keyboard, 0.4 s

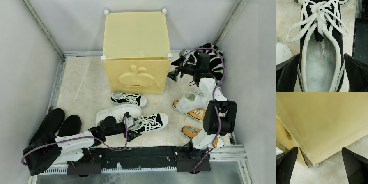R 187 771 565, -86 22 46, 48 2 88, 86. L -4 889 250, 93 27 25, 27 -2 -96, 79. Camera 996, 0 88 47, 100 0 0

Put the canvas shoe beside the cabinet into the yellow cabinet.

L> a10 r43 w18 q2 l2 x41
